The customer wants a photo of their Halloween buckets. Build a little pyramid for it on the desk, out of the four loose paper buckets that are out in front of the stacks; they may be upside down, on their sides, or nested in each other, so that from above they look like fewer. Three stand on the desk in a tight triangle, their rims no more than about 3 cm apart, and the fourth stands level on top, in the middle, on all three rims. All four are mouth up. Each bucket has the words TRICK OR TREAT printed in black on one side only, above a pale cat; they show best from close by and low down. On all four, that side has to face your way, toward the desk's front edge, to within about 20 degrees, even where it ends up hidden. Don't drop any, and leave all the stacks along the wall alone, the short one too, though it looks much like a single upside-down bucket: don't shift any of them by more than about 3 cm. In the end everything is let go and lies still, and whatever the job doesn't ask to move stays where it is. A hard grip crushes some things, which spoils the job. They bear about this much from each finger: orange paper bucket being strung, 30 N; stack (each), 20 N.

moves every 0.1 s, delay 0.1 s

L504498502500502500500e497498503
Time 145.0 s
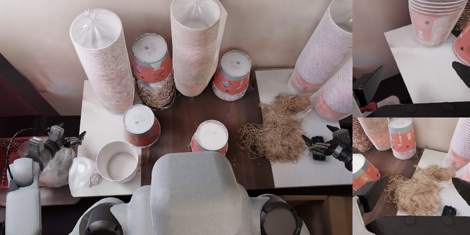C569 R620764338468558575593502538100e616735197 L395804357530561574593498464101e390749213

L516494507500506500500e490493510
L531488513499512501500e480486521
L546484515498519502500e472478531
L555481514497523502500e467469540
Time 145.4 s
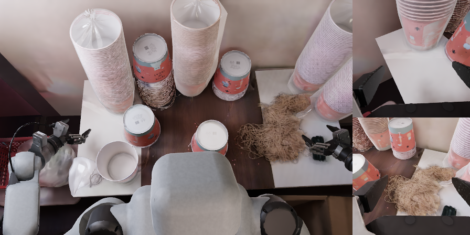C569 R620764338468558575593502538100e616735197 L406800360541562567586498450101e384743221

L558481507496526503500e466460546
L556484498494527506500e469451550
L550487489491527508500e474443552
L542489480489526508500e481437552
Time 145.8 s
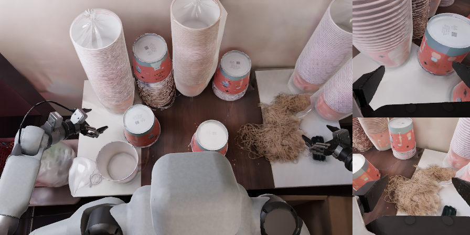C569 R620764338468558575593502538100e616735197 L428793360557570542562496422101e372725239

L529491474489523510500e489434548
L516494471488520511500e497433542
L509494470488517511500e503435539
L496493473489513511500e508440529
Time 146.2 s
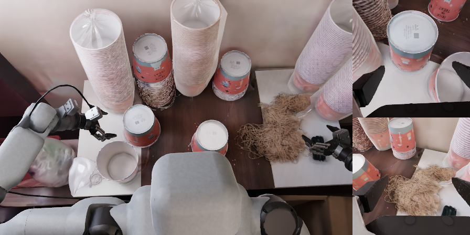C569 R620764338468558575593502538100e616735197 L437789347554584510536488408101e370698257

L493493477491510509500e510452522
L492494483493507507500e510464516
L494496490496503505500e507478509
L497499496498501502500e503491503
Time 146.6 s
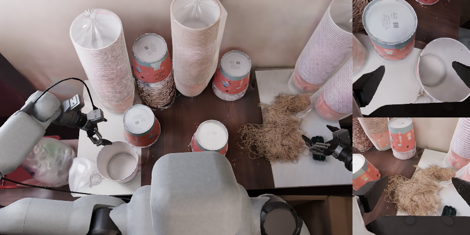C569 R620764338468558575593502538100e616735197 L435786342547588499530483406101e372685263

hold
hold
hold
hold
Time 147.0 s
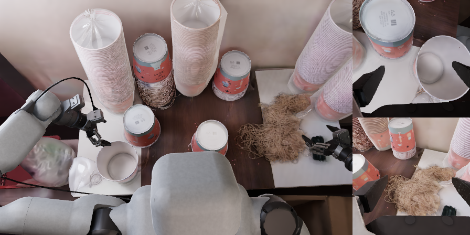C569 R620764338468558575593502538100e616735197 L434787341547588498530482406101e373684264

L499510499501500500460
L498520497500500501460
L499526493499500500460
L500526493499500500460
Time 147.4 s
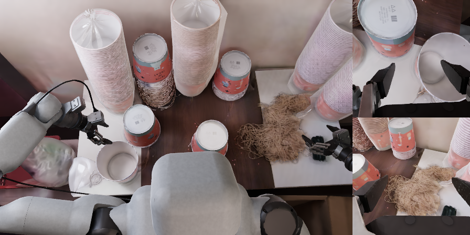C569 R620764338468558575593502538100e616735197 L434794340546589498529483406055e372685265

L500523495500500500462
L500520495500500500474
L501516496500500500488
L501514497
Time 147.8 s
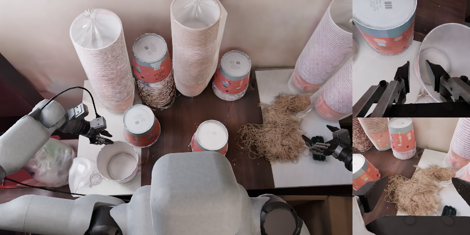C569 R620764338468558575593502538100e616735197 L434801339546589499530483406023e372687267

L501509498500500500477
L500505499500500500477
L500502500500500500486
hold
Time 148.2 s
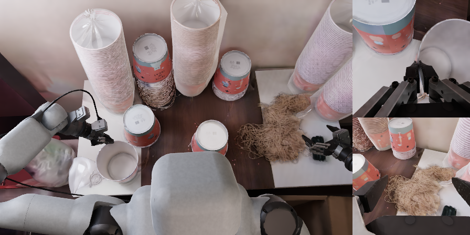C569 R620764338468558575593502538100e616735197 L434803338546589499529483406004e372687268

L499495500
L499488500
L500477500
L501469499
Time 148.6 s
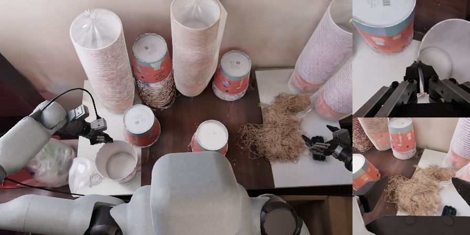C569 R620764338468558575593502538100e616735197 L434798338546589498530482406004e372687266

L501479501
L501493502
hold
hold
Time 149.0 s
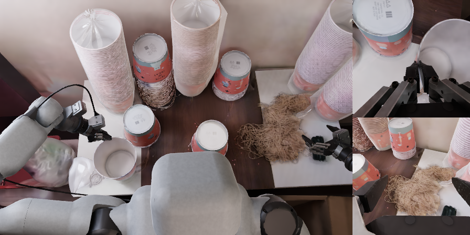C569 R620764338468558575593502538100e616735197 L435793338546589498528483405004e373685266

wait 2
L507499497500508500497
L513497494501516501497
L514497494501520501497
L515498493501520501497
L515499494501519501497
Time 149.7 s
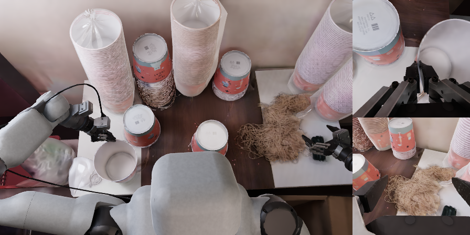C569 R620764338468558575593502538100e616735197 L440792336544589489505485401004e375680273

L516498493501520501497
L516499492500520501497
L516499492500520501497
L515499492500520501497
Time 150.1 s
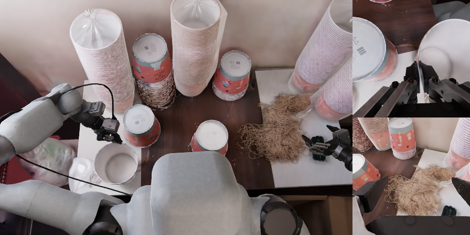C569 R620764338468558575593502538100e616735197 L447791332538590476474486404004e382675285

L516499492500520501497
L516499492500519500497
L516499491500520500497
L515500490500520501497
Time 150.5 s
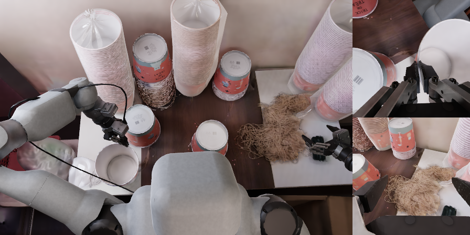C569 R620764338468558575593502538100e616735197 L453791329529590467449486415004e388671295

L515499490499520501497
L515499489499520500497
L514500490500520500497
L514500489500520500497
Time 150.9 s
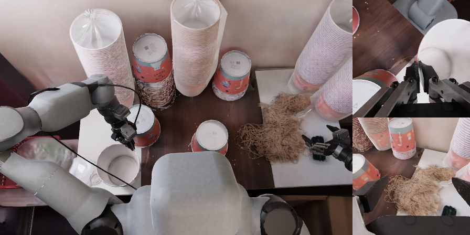C569 R620764338468558575593502538100e616735197 L457791326520590461430485430004e395669303

L514500489500520501497
L513500489500520501497
L513499488499521500497
L512500488499520500497e526492518
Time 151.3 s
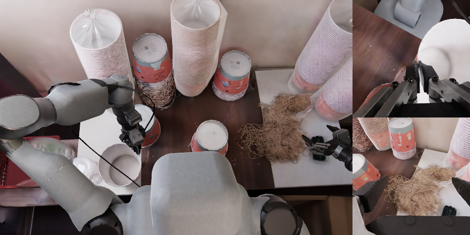C569 R620764338468558575593502538100e616735197 L462790321508590456413484453004e403667310

L512500488500520500497e527491517
L510500488500520501497
L510500488500520500497
L509500488499520500497
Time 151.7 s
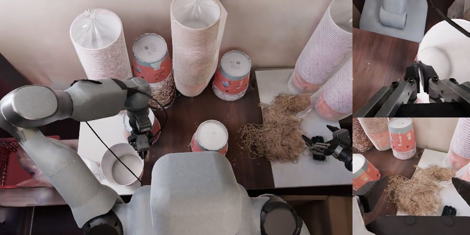C569 R620764338468558575593502538100e616735197 L467791316493589456403484482004e413665317

L509500488499520500497
L509501488500521500497
L508501488500521500497
L507501487500520500497
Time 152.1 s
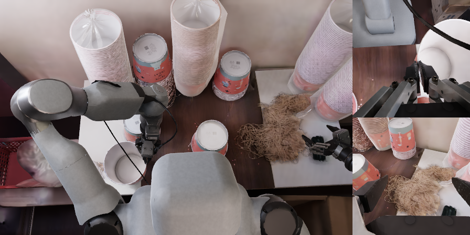C569 R620764338468558575593502538100e616735197 L470791312481589460402484510004e421665322

L506501488500520500497
L506502488499520500497
L506502489499520501497e515510513
L504503489500520501497e513512513
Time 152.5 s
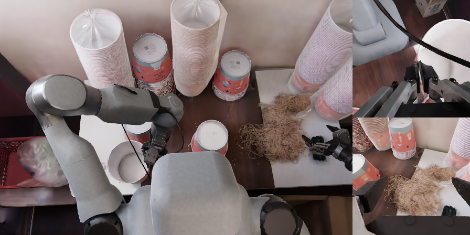C569 R620764338468558575593502538100e616735197 L472792309470589466409483537004e429666326

L505503488499520499497
L504506488499520500497
L503510490500520500497
L502519493499512500497e510523515
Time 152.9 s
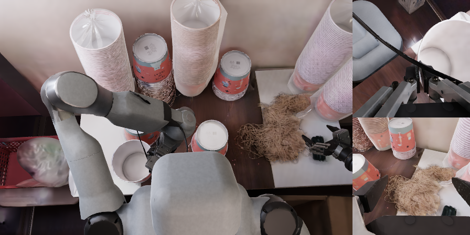C569 R620764338468558575593502538100e616735197 L473795305462589475421483559004e433672331

L501526496499504500497e503530515
L501520498
L500510498
L500504501500499500514
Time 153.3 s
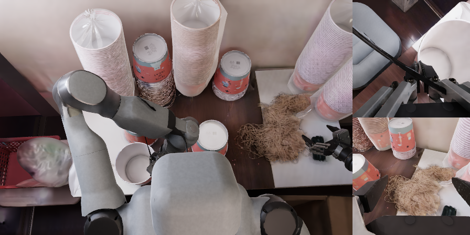C569 R620764338468558575593502538100e616735197 L473801304462589475422484561004e435677334

L499503501500499500509
L500494501500500500507
L501486500
L502474500
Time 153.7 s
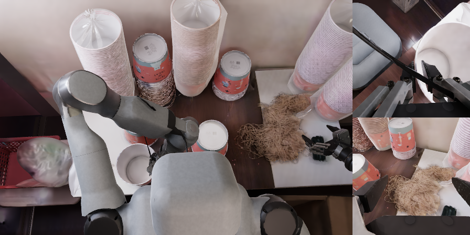C569 R620764338468558575593502538100e616735197 L473798304462589474422484561012e435674333

L503467500
L502478502
L501492503
hold
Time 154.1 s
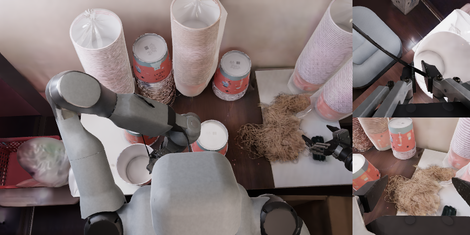C569 R620764338468558575593502538100e616735197 L474791304462589475422484561012e433669329

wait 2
L500499514504493499510
L500500526508487498510
L499500534510484498507
L498499534510484498500
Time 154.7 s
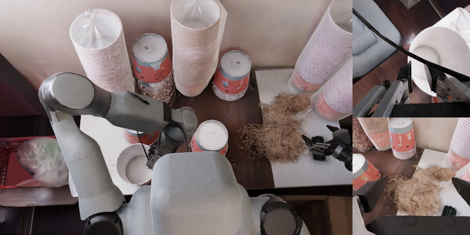C569 R620764338468558575593502538100e616735197 L474791311467592477414481548021e429668327

L498499535510484498500
L498499535510484498500
L498499535510484498500e491489489
L498499535511484497500e493487488
